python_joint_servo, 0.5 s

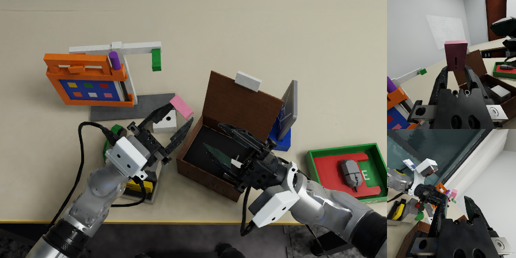R joints -43 -69 66 -8 16 -45 -22, 290 -47 235, 47 81 34, 48 -56 68, 36. L joints -30 33 -36 5 -32 -20 -13, 356 9 194, 62 -73 29, -69 -68 -23, 35. Camera 78 -9 677, 46 -1 -89, -1 -100 0
right.servo_j([-0.742, -1.198, 1.157, -0.136, 0.287, -0.787, -0.377])
right.gripper.move(0.036)
left.servo_j([-0.518, 0.575, -0.621, 0.089, -0.562, -0.343, -0.228])
left.gripper.move(0.035)

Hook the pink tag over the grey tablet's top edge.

right.servo_j([-0.710, -1.141, 1.166, -0.390, 0.668, -0.482, -0.418])
left.servo_j([-0.525, 0.565, -0.628, 0.086, -0.548, -0.342, -0.228])
left.gripper.move(0.000)
